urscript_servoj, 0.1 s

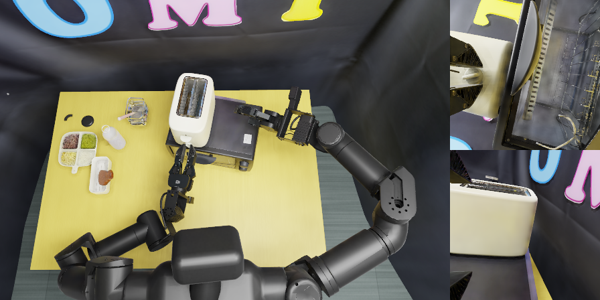R joints 74 -118 -67 -97 -160 28 0, 552 -99 335, 42 80 -42, 4 -48 -88, 108. L joints -12 47 -59 -122 -145 17 -51, 461 88 239, 99 -17 1, 17 96 -21, 25. Camera 74 -44 1365, 32 0 -95, -1 -100 0
servoj([1.2998, -2.0590, -1.1659, -1.6885, -2.7844, 0.4927, 0.0040]) # right
rq_move(0) # right
servoj([-0.2124, 0.8124, -1.0380, -2.1264, -2.5354, 0.2955, -0.8862]) # left
rq_move(197) # left

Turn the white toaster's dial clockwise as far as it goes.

rq_move(1) # right
servoj([-0.2125, 0.8102, -1.0370, -2.1211, -2.5421, 0.3022, -0.8835]) # left
rq_move(165) # left
